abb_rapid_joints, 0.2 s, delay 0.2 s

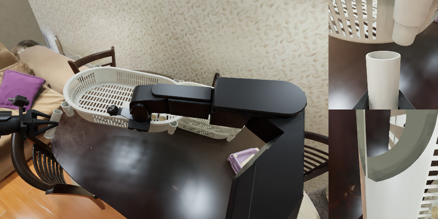R joints -115 25 113 -98 -100 9 73, 442 -77 316, 15 0 -99, 96 -23 15, 12. L joints 68 -60 -71 80 85 -46 -26, 506 236 289, 37 -85 -38, -90 -43 8, 26. Camera 103 -52 776, 67 -20 -71, -15 -98 14
T_ROB_R: MoveAbsJ [-115.2,25.3,113.3,-98.0,-100.3,9.2,72.6], vmax, fine, tool0;
T_ROB_R: g_MoveTo 12.1;
T_ROB_L: MoveAbsJ [68.4,-60.1,-70.6,79.7,84.9,-46.1,-25.6], vmax, fine, tool0;
T_ROB_L: g_MoveTo 26.4;

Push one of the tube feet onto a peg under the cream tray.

T_ROB_R: MoveAbsJ [-116.4,25.3,114.3,-95.8,-101.4,10.7,73.3], vmax, fine, tool0;
T_ROB_R: g_MoveTo 0.0;
T_ROB_L: MoveAbsJ [64.9,-55.9,-68.6,76.4,75.7,-49.6,-14.9], vmax, fine, tool0;
T_ROB_L: g_MoveTo 0.0;
